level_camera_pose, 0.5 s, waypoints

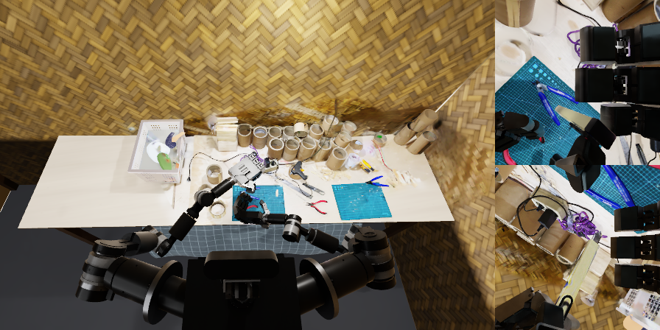R 69 1291 535, 25 5 97, 96 8 -26, 44, tips -110 -64 132, -111 -114 132, -85 -132 133, -63 -152 126. L 57 1175 589, 0 100 1, 18 -1 98, 0, tips -108 76 122, -93 90 108, -54 88 103, -33 107 98. Camera 1378, 2 86 51, 100 -2 0
R517823384525505597596508474044t500500500i500500500m500500500r500500500 L514794397500600501518499598000t500500500i500500500m500500500r500500500

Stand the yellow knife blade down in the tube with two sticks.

R547826382553543573562539432058t500504503i491489503m491488503r492489502 L490779412499600500514500599000i500501500
